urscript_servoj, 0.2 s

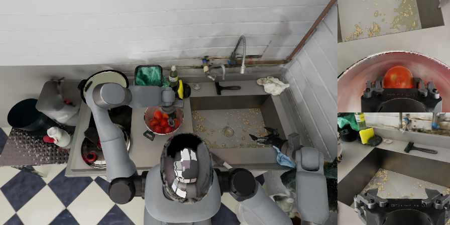R joints -143 47 110 122 55 -32 -49, 299 -450 168, 73 34 -60, 40 -92 -4, 102. L joints 123 77 -68 -98 -79 27 37, 420 1 53, -4 -19 -98, -98 17 0, 59. Camera -119 42 1150, 49 0 -87, -3 -100 -1
servoj([-2.4963, 0.8224, 1.9198, 2.1230, 0.9540, -0.5627, -0.8598]) # right
rq_move(0) # right
servoj([2.1486, 1.3471, -1.1898, -1.7064, -1.3864, 0.4696, 0.6419]) # left
rq_move(106) # left

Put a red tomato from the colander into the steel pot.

servoj([2.1448, 1.3464, -1.1910, -1.7058, -1.3867, 0.4704, 0.6444]) # left
rq_move(117) # left
